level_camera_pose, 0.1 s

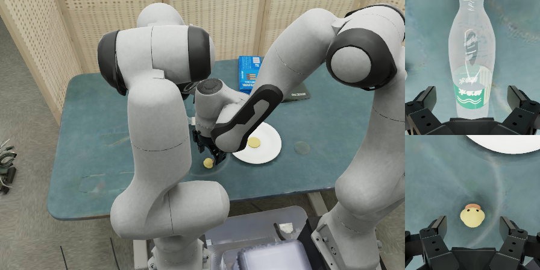R 21 973 667, 1 100 -1, 71 -1 -70, 64. L -135 952 857, -43 90 3, -8 0 -100, 85. Camera 1033, 0 79 61, 100 0 0
R505743417501600499571499430064 L466738464457590503492500400085

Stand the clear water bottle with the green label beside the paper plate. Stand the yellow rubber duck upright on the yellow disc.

R505745416500600499570499429064 L464745465457590503492500400085
